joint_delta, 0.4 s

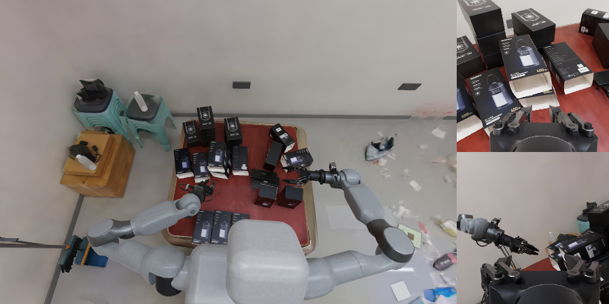R joints 31 15 -86 78 90 -1 -80, 459 -231 339, 7 98 -17, 92 -13 -38, 89. L joints 21 -25 38 -128 -87 27 -49, 457 138 181, 70 -24 -67, -33 -94 0, 30. Camera 10 46 1368, 48 0 -88, 5 -100 2

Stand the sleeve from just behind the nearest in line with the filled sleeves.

R491518503504530489505501 L544453478585389389317492
